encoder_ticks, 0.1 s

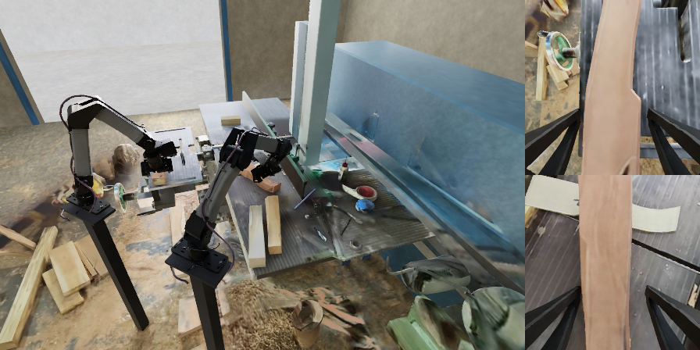R joints -6 140 110 -50 -30 -73, 509 -260 31, 20 48 -85, 93 -36 2, 82. L joints -33 104 53 -33 -29 -77, 304 189 34, 35 35 -87, 71 -70 0, 85. Camera -468 -782 832, 72 38 -58, 47 -88 0
1975,3642,3301,1479,1707,1219,82,1670,3230,2651,1676,1720,1175,85

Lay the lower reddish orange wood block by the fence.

1980,3652,3285,1489,1712,1225,82,1670,3233,2653,1667,1736,1173,86
